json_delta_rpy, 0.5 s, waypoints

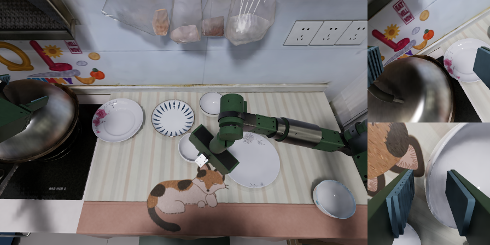R 410 -75 59, 14 12 -98, 70 69 19, 30. L 456 365 372, 79 -3 -61, -34 -85 -41, 86. Camera 183 -15 718, 49 2 -87, 2 -100 -1

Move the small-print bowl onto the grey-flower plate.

{"right": {"position": {"x": 0.1, "y": -0.1, "z": -0.4}, "rotation": {"roll": -0.1, "pitch": -0.1, "yaw": 0.3}, "grip": 0.00}, "left": {"position": {"x": 0.1, "y": 0.0, "z": -0.2}}}
